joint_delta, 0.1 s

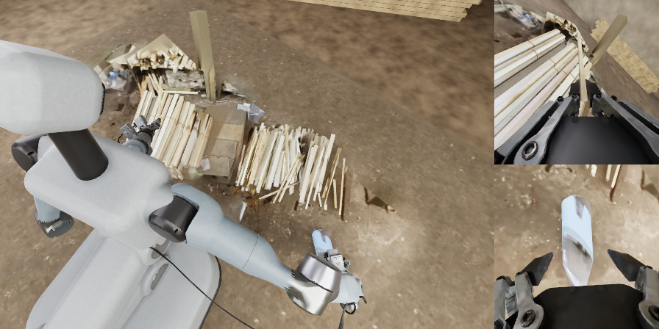R joints -67 11 -34 52 59 26 -23, 222 -699 107, 47 7 -88, 50 -84 21, 101. L joints 88 -75 -18 -129 -49 -1 -53, 436 282 377, 84 34 -42, 53 -65 54, 12. Camera -112 -439 1290, 46 21 -86, 41 -91 0

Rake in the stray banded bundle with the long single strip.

R500500500500500500500501 L440510547534508516475488
